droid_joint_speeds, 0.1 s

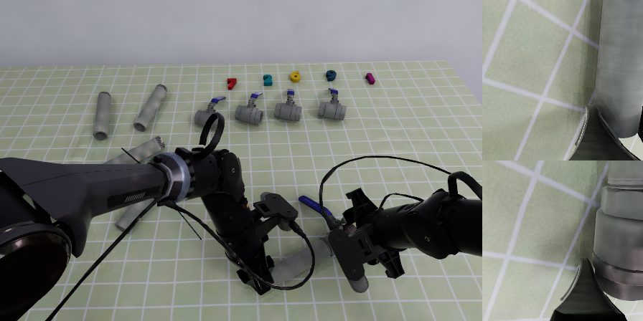R joints 26 93 -34 -4 13 -83, 271 -157 24, 40 15 -90, 82 38 43, 43. L joints -40 110 -66 -31 59 43, 194 18 28, -35 -28 -89, -82 -37 44, 32. Camera 32 38 551, 62 0 -78, -2 -100 -2

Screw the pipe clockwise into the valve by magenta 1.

[0.00, 0.00, 0.00, 0.00, 0.00, 0.00, 0.69, -1.14, -0.32, 0.33, 2.36, -0.72, -2.63, 0.79]
